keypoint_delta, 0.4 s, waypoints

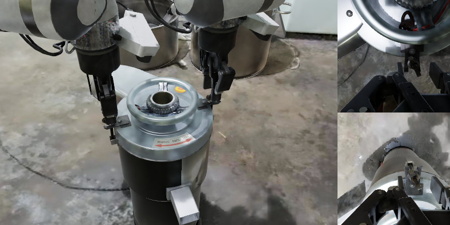R 90 445 587, 0 100 0, 28 0 -96, 44. L -129 444 514, 0 100 1, 28 0 -96, 44. Camera 428, -1 66 76, 100 1 0

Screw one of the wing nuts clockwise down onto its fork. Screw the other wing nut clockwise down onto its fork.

R500507499497500496501501507 L501511500501500505498500495
